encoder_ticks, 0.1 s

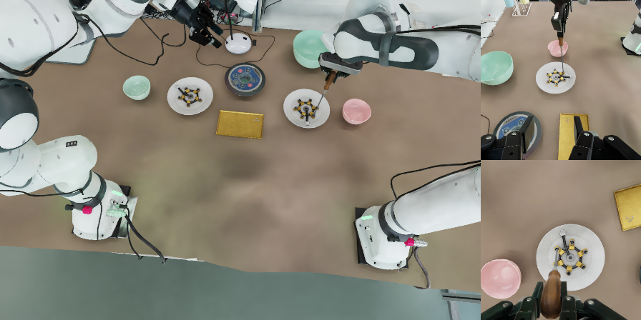R joints 27 -5 1 -127 0 122 -136, 453 -282 279, 1 0 -100, 25 97 0, 24. L joints 28 -17 -54 -122 -63 119 91, 447 113 421, 2 -71 -71, -100 -2 0, 49. Camera -230 -12 1044, 40 3 -92, 9 -100 1
2354,1989,2064,606,2043,3438,502,24,2361,1859,1438,662,1331,3401,3088,49

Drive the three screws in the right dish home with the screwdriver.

2343,1996,2078,609,2043,3432,901,0,2361,1859,1438,662,1331,3401,3088,48
